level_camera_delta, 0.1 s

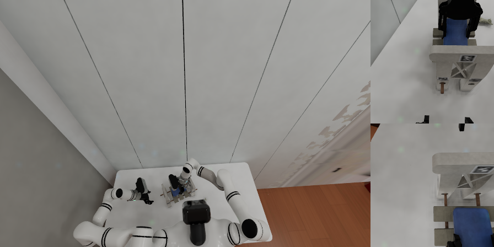R -74 1227 438, -24 97 -7, -39 -3 92, 50. L -273 1209 378, 34 91 23, 40 8 -91, 61. Camera 1355, -2 75 66, 100 2 0

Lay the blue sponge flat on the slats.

R501507500500500500494 L500500500500500500501
